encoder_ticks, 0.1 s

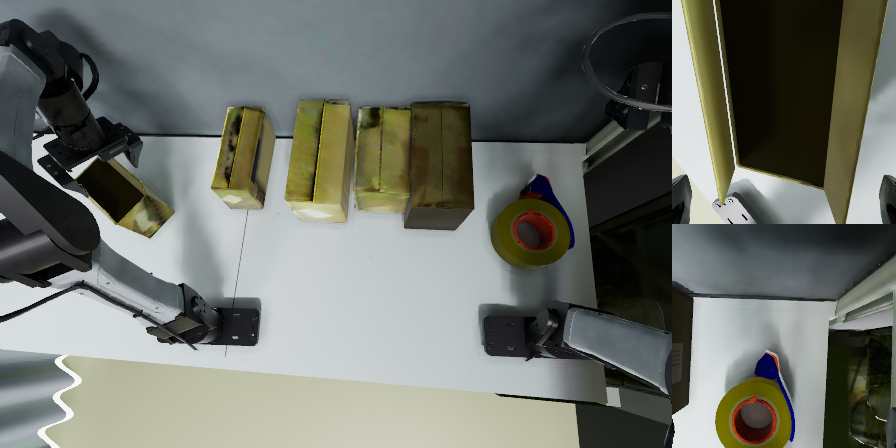R joints -12 78 98 -84 -5 -10, 277 -351 308, 44 0 -90, 0 -100 0, 98. L joints 23 106 94 -89 -17 -31, 256 473 163, -28 21 -94, 74 -57 -35, 94. Camera 5 -1 712, 28 9 -95, 3 -100 -9
1915,2937,3159,1093,1988,1929,98,2309,3250,3121,1030,1850,1695,94

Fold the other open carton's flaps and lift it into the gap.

1915,2937,3159,1093,1988,1929,98,2357,3230,3061,1083,1888,1748,95
